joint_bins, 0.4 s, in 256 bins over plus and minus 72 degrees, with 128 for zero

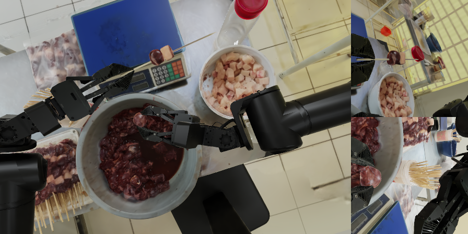R joints -55 -48 87 -128 -60 19 -29, 401 78 192, 56 71 -42, 80 -59 8, 31. L joints -43 46 -43 -93 25 -4 -56, 506 37 287, 13 -93 -35, -91 3 -42, 3. Camera 327 -6 735, 7 -2 -100, -45 -89 -2

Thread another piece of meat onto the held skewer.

126 93 129 131 145 102 169 74 128 128 128 128 128 128 128 0
